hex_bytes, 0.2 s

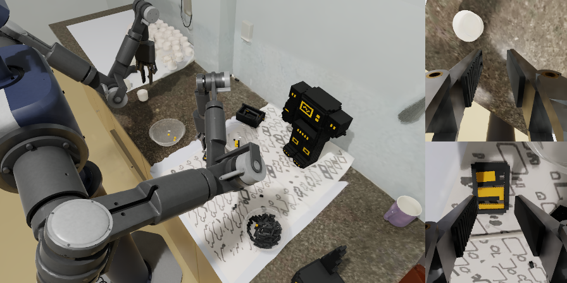R -8 867 745, 9 99 6, 94 -6 -33, 40. L -300 792 1094, -8 100 -2, 97 7 -24, 26. Camera 933, 0 74 67, 100 0 0

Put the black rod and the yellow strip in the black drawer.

80780E7978007F680291E8008008008008008009CC
